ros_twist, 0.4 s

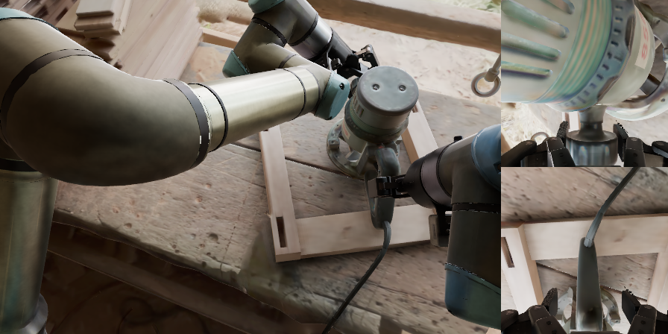R 401 -168 173, 37 11 -92, -19 98 4, 72. L 662 -121 132, 0 -66 -75, -8 75 -66, 52. Camera 71 -1 768, 50 14 -85, 14 -99 -8

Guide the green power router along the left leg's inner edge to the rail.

right_twist: {linear: {x: 0.028, y: 0.008, z: -0.071}, angular: {x: 0.00, y: 0.00, z: 0.00}}
right_gripper: {position: 0.060}
left_twist: {linear: {x: 0.000, y: 0.000, z: 0.000}, angular: {x: 0.00, y: 0.00, z: 0.00}}
left_gripper: {position: 0.013}
